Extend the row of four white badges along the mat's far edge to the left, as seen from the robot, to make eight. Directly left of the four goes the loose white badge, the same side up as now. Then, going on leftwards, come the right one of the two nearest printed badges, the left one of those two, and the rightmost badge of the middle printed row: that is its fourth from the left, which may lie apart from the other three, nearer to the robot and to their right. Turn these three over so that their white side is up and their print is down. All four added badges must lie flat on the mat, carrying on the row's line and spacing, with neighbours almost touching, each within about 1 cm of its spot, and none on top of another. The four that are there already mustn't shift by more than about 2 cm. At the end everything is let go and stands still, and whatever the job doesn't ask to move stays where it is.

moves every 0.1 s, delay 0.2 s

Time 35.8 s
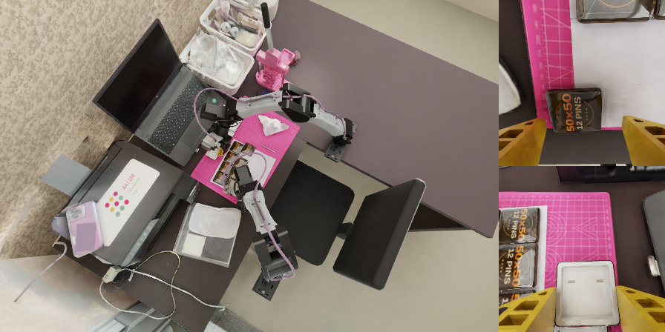C575 R462779338464571439413499550048 L500782287500600503544498590066

R503514501500501497490 L499510496497499499500
R504515501500501497490 L500511495496499499500
R503514501500501497490 L499508495497499499500
R503512500 L499505497
R503511501 L499503497
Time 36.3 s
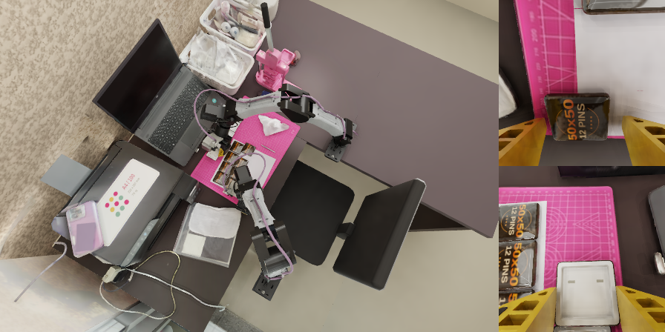C575 R462781338465571439413500550048 L500785286501600499544500590066

R503510501 L499503497
R503510501 L498503497
R503510501 L499503497
R503510501 L500503497
R503509501 L500503498
R502506501 L500503498
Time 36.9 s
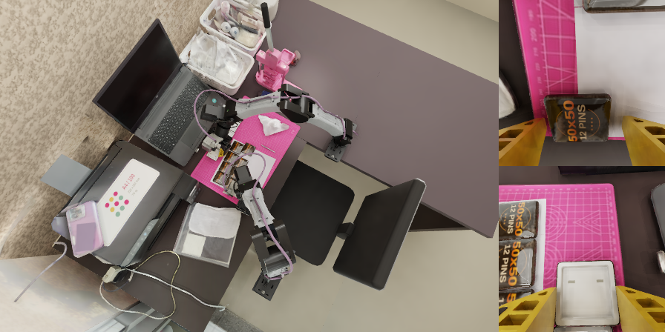C575 R462782338465571439414501550048 L500785286501600499544500590066

R500503501 L500502498
L500502498
L500502498
L500502498
L500502498
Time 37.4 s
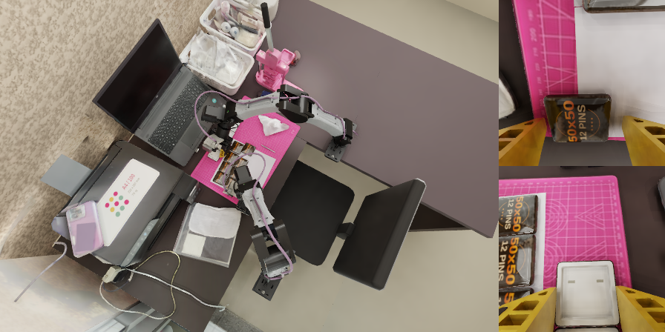C575 R463784338466572439414502551048 L500785286501600499544500590066

R500500501500500500514 L500502498499500500475
R500500501500500500511 L500502498499500500475
R500499500500500500508 L499501495498500500487
L499501493497500500494
R499490500500500502500 L498492497500500502494
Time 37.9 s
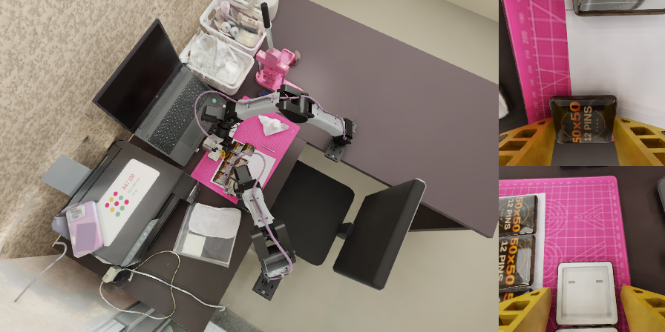C575 R463784338466572439414502551059 L500785287502600501544498590048

R497482501501500504500 L497484500504500503494
R495466501501500507500 L495467505510500505504
R492450501501500511500 L494451509516500507500
R491427501502500515500 L493435513523500509500
R490408501502500519500 L493429514526500510500
R492422501502500517520 L495449509519500507500
R499439501496503508520 L497466506516504508500
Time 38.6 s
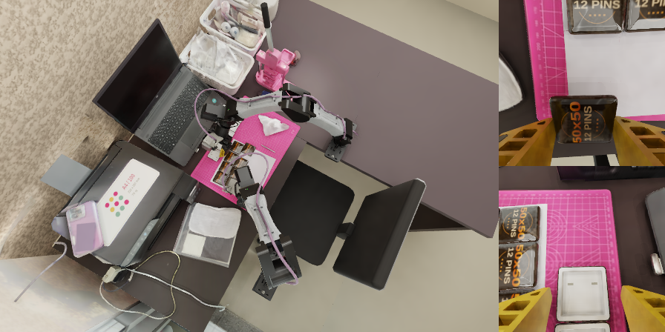C575 R461774338460569440414495551059 L499770290494598519544485589048

R505458501489506499510 L497477505516509510500
R510467500483508493500 L496476508519513514500
R513465500479510491500 L493467517525516517500
R516461501477511491500 L489463526528517519500
R515456500476511493500 L488463530528517519500
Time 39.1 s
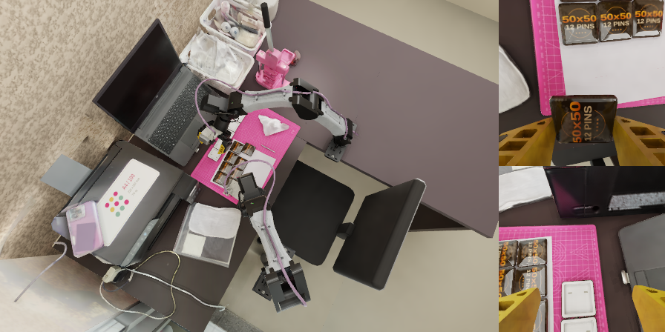C575 R462763338457564436418502557078 L499764289488593534552477582048

R514452499476510495500 L487463533528517519500
R513452499476510496500 L486461535529518519500
R514454499476510495500 L487459537530519519500
R514456500476510495500 L488456539531519519500
R514457500477510495500 L489454541532520520500
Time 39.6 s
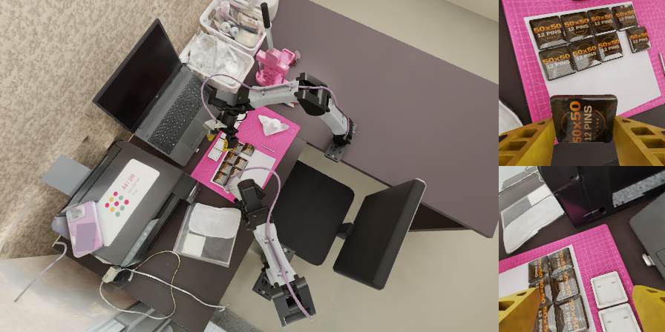C575 R469758339456553428432532565078 L495760295481581556570471565048

R515457500477510496500 L490452542533520520500
R515457500477511496500 L491451542533520521500
R514457500477511497500 L491452542533521521500
R512457501477511497500 L493453541532521521500
R512458501477510498500 L494452540533521522500
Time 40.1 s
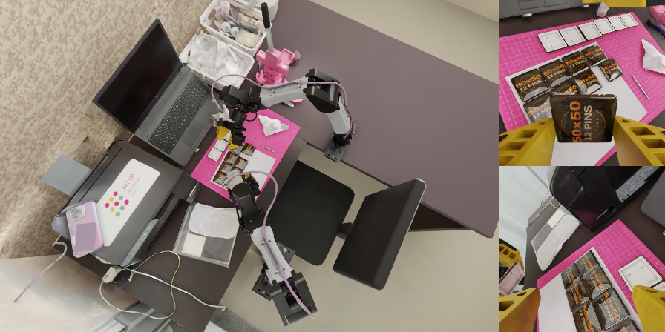C575 R477754339451540423451561562078 L491756306482561577585470543048

R512459501478510498500 L496451538534521522500
R512459501478510498500 L497449536534521523500
R510459500479510498500 L499448532535521524500
R509459500479511498500 L501446530535521524500
R508460499479511499500 L504446526535521525500
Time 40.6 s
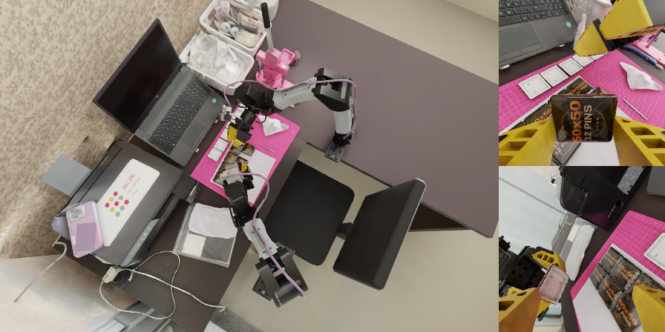C575 R484751338444527422472583548078 L487754317491538592595476519048

R508461499479511499500 L506447522535521525500
R505462498480512499500 L506447516530516522500
R504463498481513499500 L506447511525512518500
R501463497481514499500 L505446507521508515500
R501464495480514499500 L504452505517506513500
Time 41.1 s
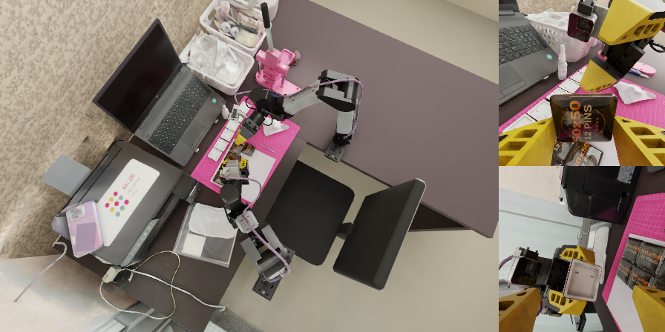C575 R489748337436516425493596526078 L487752324504517598599486499048

R498465494480514499500 L503460503514505511500
R497466494480515498500 L502464503512504510500
R495466491486512502500 L501467502511503509500
R494467489492509506500 L501474501509502506500
R494469493497506509500 L501481500506501504500
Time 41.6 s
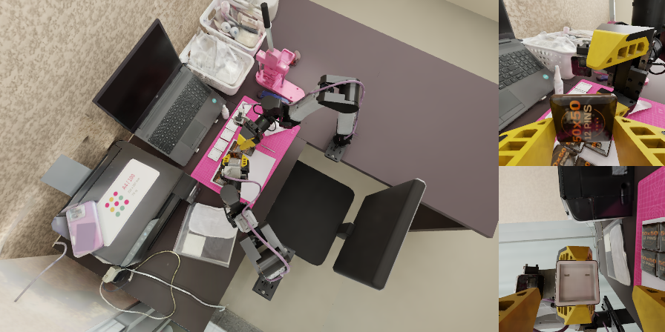C575 R491747332428509431510599502078 L487745325507508599600494493048

R495472494499505510500 L501489499503500502500
R496474495500505510500 L499496500
R497475493501504510500
R498476495501504509500 L499504500
R498477496501504509500 L499504500
